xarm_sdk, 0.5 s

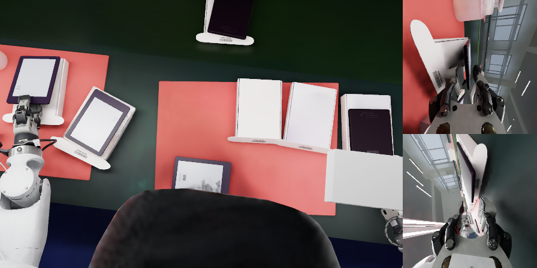R 299 -455 54, 88 40 -28, -29 -3 -96, 34. L 383 490 87, 90 32 -29, 30 2 95, 17. Camera 184 0 1004, 18 2 -98, 12 -99 0
right.set_servo_cartesian([298.7, -455.2, 54.0, -106.1, 4.8, -67.0])
right.set_gripper_position(242)
left.set_servo_cartesian([383.4, 489.6, 87.0, 107.1, -4.7, 108.3])
left.set_gripper_position(122)

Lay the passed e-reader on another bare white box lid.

right.set_servo_cartesian([324.0, -452.3, 43.4, -104.3, 4.7, -66.4])
right.set_gripper_position(239)
left.set_servo_cartesian([375.2, 488.8, 64.3, 117.8, -7.3, 107.2])
left.set_gripper_position(190)
